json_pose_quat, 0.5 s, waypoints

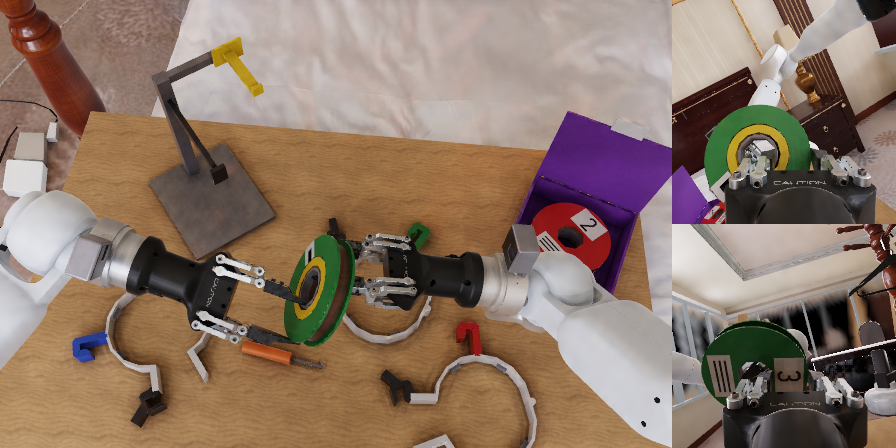R 474 29 372, -13 97 19, 96 18 -23, 43. L 398 43 373, -15 -98 -15, -88 21 -43, 43. Camera 154 -41 1076, 47 8 -88, 16 -99 0
{"right": {"position": [0.474, 0.029, 0.372], "rotation": [0.639, -0.471, -0.425, -0.434], "gripper": 0.043}, "left": {"position": [0.398, 0.043, 0.373], "rotation": [0.386, 0.351, -0.673, 0.524], "gripper": 0.043}}

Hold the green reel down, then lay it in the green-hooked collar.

{"right": {"position": [0.474, 0.030, 0.373], "rotation": [0.640, -0.468, -0.427, -0.435], "gripper": 0.000}, "left": {"position": [0.399, 0.045, 0.374], "rotation": [0.387, 0.352, -0.671, 0.525], "gripper": 0.057}}
